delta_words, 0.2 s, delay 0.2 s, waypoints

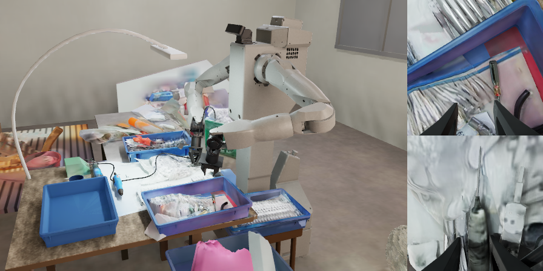R -52 851 1871, -7 89 -45, -23 43 87, 28. L 26 728 1482, -10 93 34, 98 15 -12, 35. Camera 876, 0 34 94, 100 0 0

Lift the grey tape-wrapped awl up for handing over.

R right 22 down 8 away 3 ccw 1 tipright 1 close 28 L left 38 up 24 away 38 tipnear 2 cw 7 tipleft 9 open 8
